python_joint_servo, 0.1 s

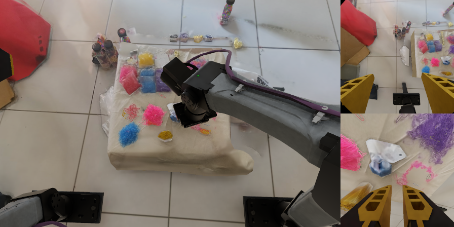R joints 45 113 80 -56 0 27, 258 -53 44, 2 1 -100, 32 -95 -1, 17. L joints 13 76 98 -82 5 12, 274 356 312, 50 2 -87, 0 -100 -2, 93. Camera 89 1 610, 31 2 -95, 2 -100 -1
right.servo_j([0.788, 1.965, 1.399, -0.984, 0.004, 0.463])
right.gripper.move(0.017)
left.servo_j([0.221, 1.328, 1.703, -1.437, 0.089, 0.201])
left.gripper.move(0.093)

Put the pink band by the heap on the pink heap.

right.servo_j([0.798, 1.958, 1.374, -0.923, -0.001, 0.483])
